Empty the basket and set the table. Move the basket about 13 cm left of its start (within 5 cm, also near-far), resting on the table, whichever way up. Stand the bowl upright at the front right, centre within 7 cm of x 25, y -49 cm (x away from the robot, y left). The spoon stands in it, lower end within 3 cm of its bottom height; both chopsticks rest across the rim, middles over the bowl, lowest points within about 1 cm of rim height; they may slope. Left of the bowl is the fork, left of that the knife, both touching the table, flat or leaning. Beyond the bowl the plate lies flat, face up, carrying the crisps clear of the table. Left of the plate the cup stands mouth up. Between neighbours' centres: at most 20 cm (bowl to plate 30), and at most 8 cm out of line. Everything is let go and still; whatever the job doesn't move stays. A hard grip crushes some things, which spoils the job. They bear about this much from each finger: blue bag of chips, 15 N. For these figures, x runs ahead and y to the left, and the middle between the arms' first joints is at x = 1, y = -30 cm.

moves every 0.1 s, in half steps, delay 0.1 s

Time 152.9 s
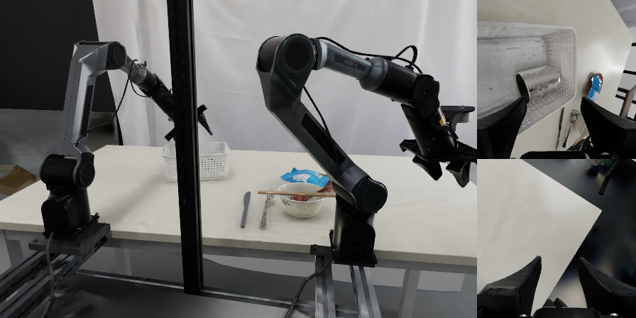C518 R611565416554582517543490410048 L471572520564577505577436503071

L507502493496504498500
L507504493496504498500
L509502491496504498500
L507504493496504498500
L507504493496504498500
L509504491496504498500
L514526485497506495500
L520548480497506495500
L520566483497506495500
L515576490497504495500
L516570491498504497500
L517562493
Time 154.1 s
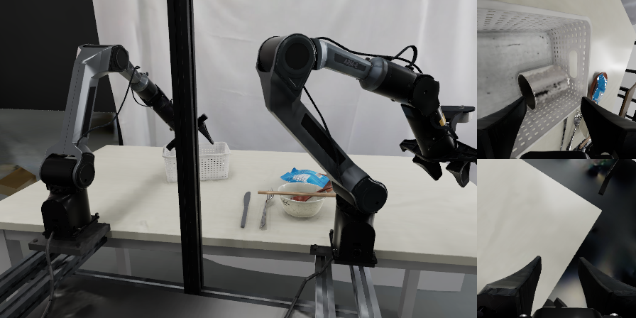C518 R611565416554582517543490410048 L472581518565576503576435503071

L516540491
L513522491496504498500
L513512491496504498460
L513508491496504498460
L516504491498504497460
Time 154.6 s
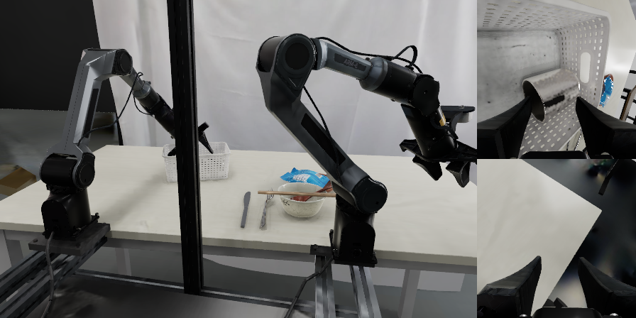C518 R611565416554582517543490410048 L473586519565576504576435503058

L516500491498504497462
L514492492498504497475
L509490491497504500482
L502494489495504503486
L499494488495504503487
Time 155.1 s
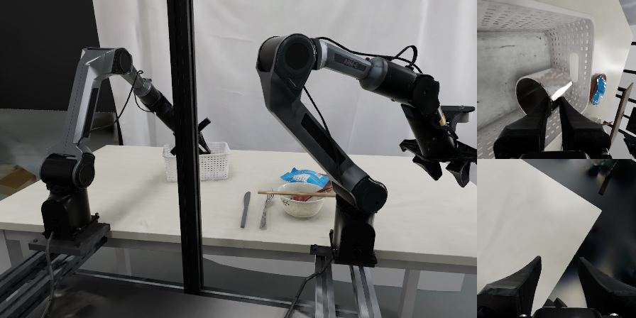C518 R611565416554582517543490410048 L475582519567574504574432503013

L499490488495506503489
L500488486497506502490
L497482485497506502493
L497478485497506502500
L497452485
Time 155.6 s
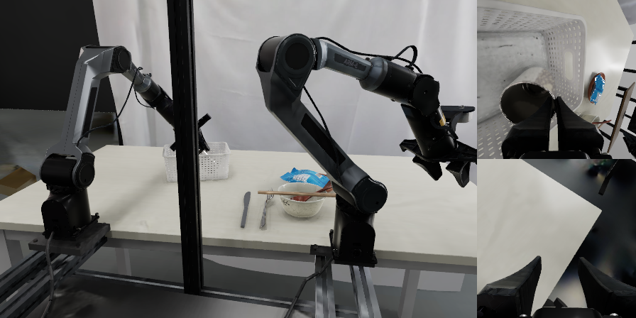C518 R611565416554582517543490410048 L475580519566575504575434502005

L496426488500504497500
L496406491504504495496
L494400492504504495496
L497432490
L500462490
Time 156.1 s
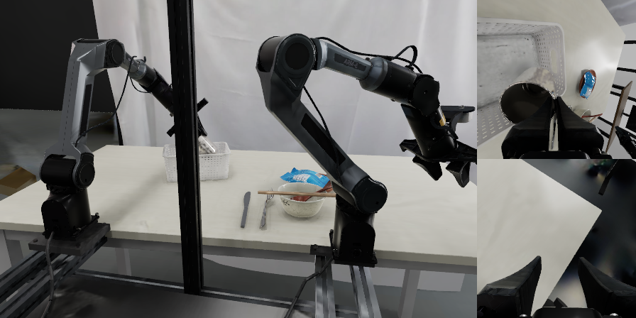C518 R611565416554582517543490410048 L473566518566575505575433501005

L503486490
L504494492
L504494492
L505492494
L505494494
L505494494
L505492494
L505492494
L505494494
L505494494
L505492494
L528466485503502505496
L553440474507502510496
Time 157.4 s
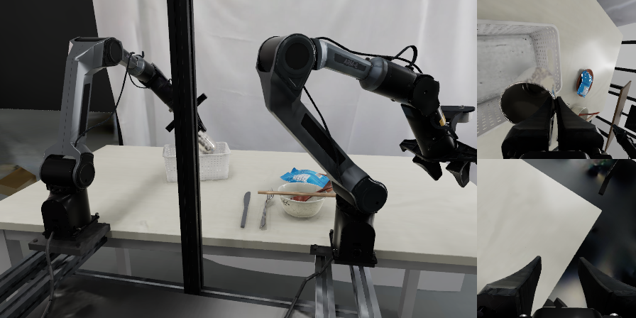C518 R611565416554582517543490410048 L473563518566575505575434501005

L571438459507502517496
L582448449506504518496
L578464444504504519496
L552480460502502513496
L552494463502502516496
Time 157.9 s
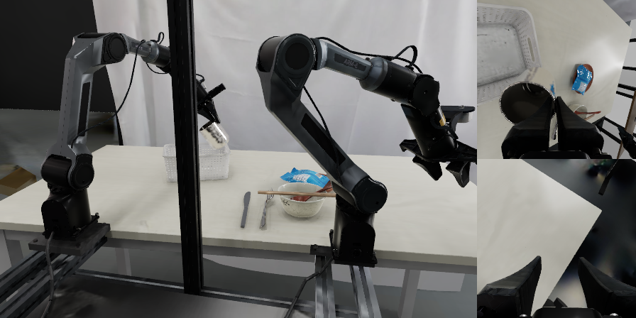C518 R611565416554582517543490410048 L486555510557582506582443498005

L561504461502502516496
L571510459502502520496
L557514466499502516496
L556528472499500516496
L557540474500498517496
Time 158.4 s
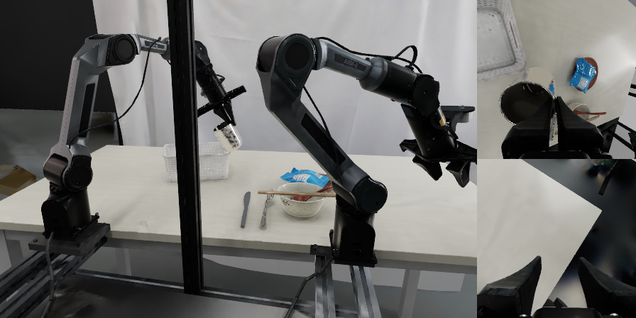C518 R611565416554582517543490410048 L496555503548588507588453496005

L565548473502498520496
L555538478500500514496
L553540482504498512496
L556546482505496514496
L561556486507494517496
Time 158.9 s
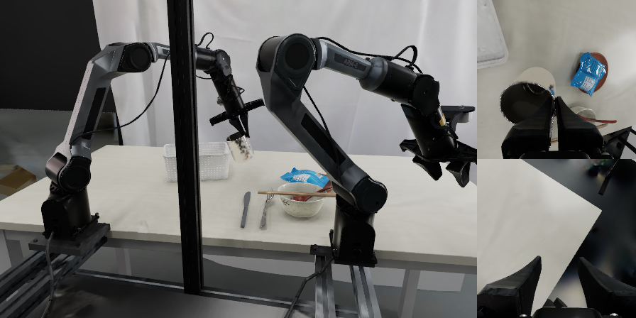C518 R611565416554582517543490410048 L507564498537593508593463497005

L549546487505496514496
L541544488504498512496
L533540491504498512496
L529540492505496511496
L523538491504496512496
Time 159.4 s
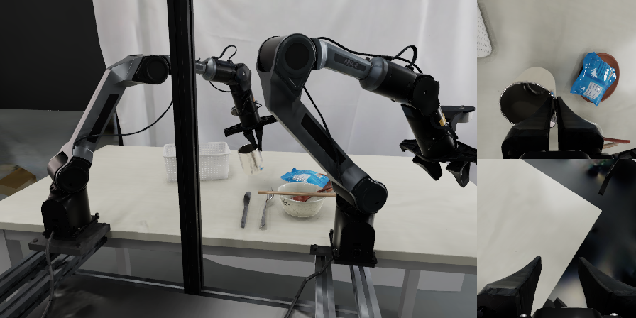C518 R611565416554582517543490410048 L516573497528595513596472499005

L517530490501498509496
L513524493
L505522494
L504520495
L505522494
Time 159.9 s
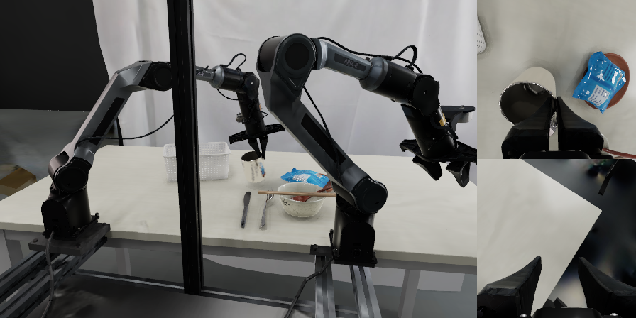C518 R611565416554582517543490410048 L518579496524596514597476501005

L505526494
L505528494
L504524495
L503516493
L503510493
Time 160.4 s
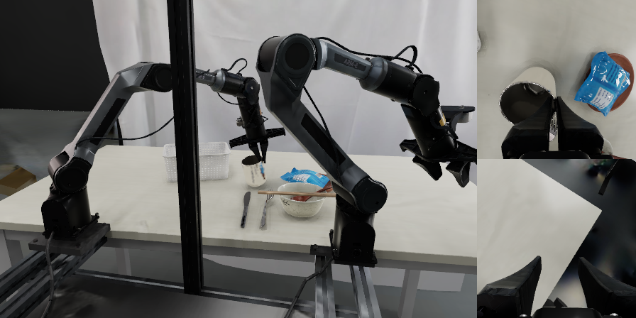C518 R611565416554582517543490410048 L519582496524596515597476501005

L503508493
L503508493
L503508493
L503508493
L503508493
L503506493
L502506496
L500504497
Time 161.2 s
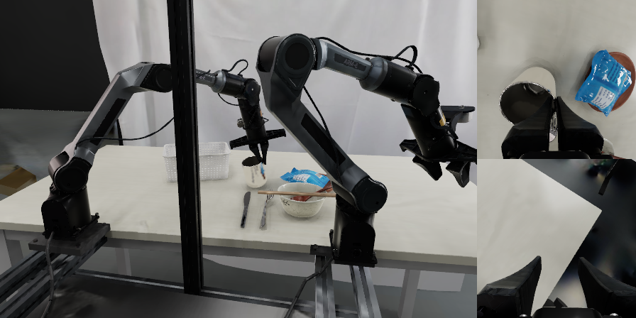C518 R611565416554582517543490410048 L519582496523596515597476501005

L500504497
L500504497
L500504497
L500504497
L500504497
L500504497
L499504498
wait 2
L499504498500500500530
L499504498500500500530
L499502498500500500521
hold
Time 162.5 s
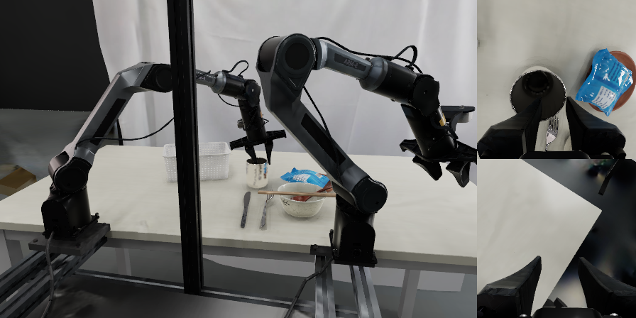C518 R611565416554582517543490410048 L519583495523596515597476500032

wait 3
L492472496
L484446492
L465426478502500496514
L451416469505500494514
L433418457509500489530
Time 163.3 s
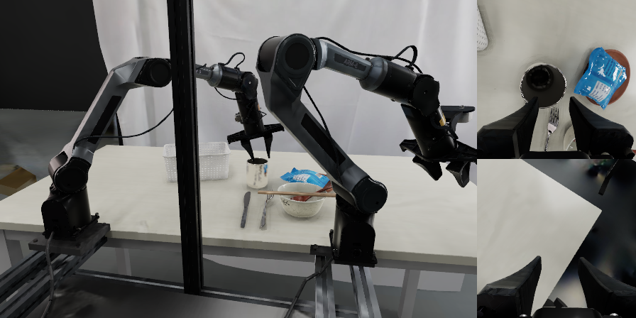C518 R611565416554582517543490410048 L516576493524596515597476500043

L425422453511500485524
L449446470508500487512
L476468490506500491500
L496488501
L500496503
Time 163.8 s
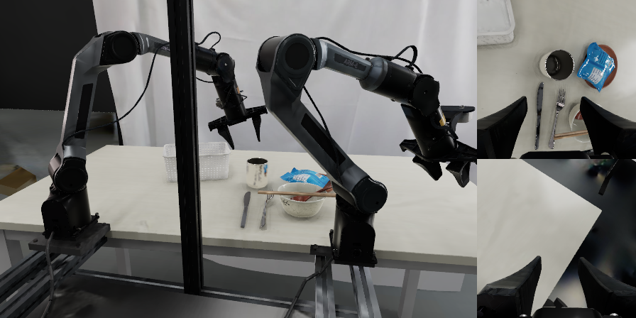C518 R611565416554582517543490410048 L506564486530593520595469499069

L500496503
L500494503
L500494503
L500494503
L500494503
L500494503
L500496503
hold
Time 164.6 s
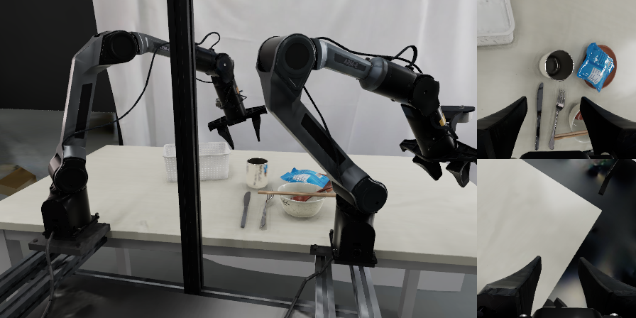C518 R611565416554582517543490410048 L506564486531593520595469498069

hold
hold
hold
hold
hold
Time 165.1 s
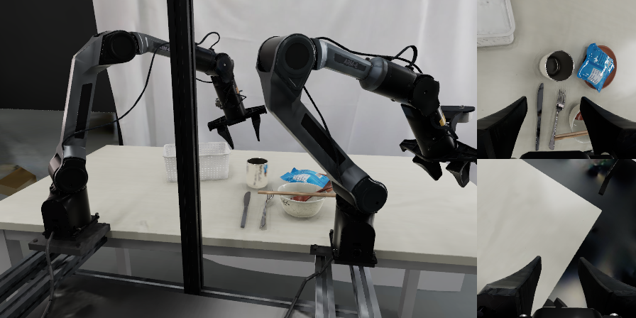C518 R611565416554582517543490410048 L506564486531593520595469498069

hold
hold
hold
hold
hold
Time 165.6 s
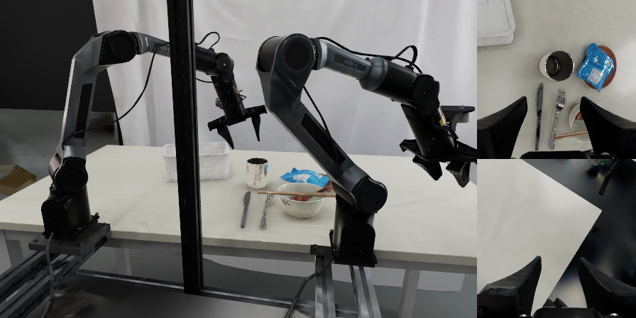C518 R611565416554582517543490410048 L506564486531593520595469498069

hold
hold
hold
hold
hold
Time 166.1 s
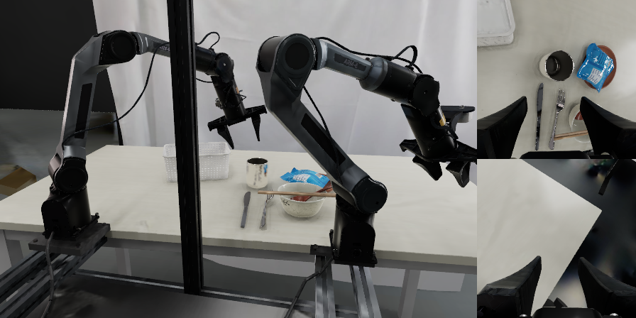C518 R611565416554582517543490410048 L506564486531593520595469498069

done
